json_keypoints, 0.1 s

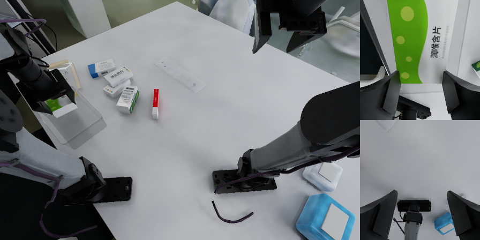R 271 -273 319, 46 -1 -89, -2 -100 0, 87. L 268 372 111, 21 18 -96, 60 -80 -2, 66. Camera -83 -2 552, 52 -6 -85, -7 -100 3
{"right": {"points": [215.8, -271.7, 425.6, 271.4, -219.3, 318.8, 269.8, -326.3, 319.0]}, "left": {"points": [242.9, 350.6, 226.1, 293.7, 337.6, 110.0, 242.2, 406.0, 111.4]}}

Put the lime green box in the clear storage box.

{"right": {"points": [215.8, -271.7, 425.7, 271.4, -219.3, 318.8, 269.7, -326.2, 319.0]}, "left": {"points": [237.2, 351.7, 231.4, 295.8, 353.2, 119.5, 242.2, 411.3, 120.2]}}
